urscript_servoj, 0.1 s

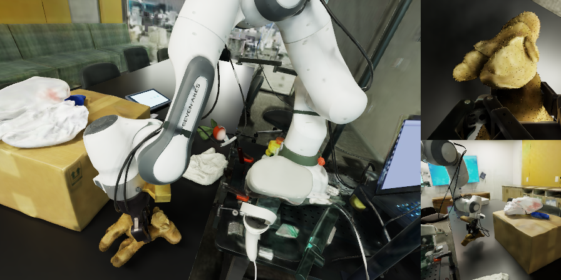R joints 21 40 18 -118 -10 144 15, 375 345 100, -25 -7 -97, -49 87 7, 53. Camera 185 661 647, 16 -84 -52, -95 -28 16
servoj([0.3623, 0.6951, 0.3166, -2.0565, -0.1663, 2.5073, 0.2551])
rq_move(105)

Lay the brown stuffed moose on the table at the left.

servoj([0.3904, 0.7897, 0.2995, -1.9634, -0.1757, 2.5098, 0.2698])
rq_move(216)
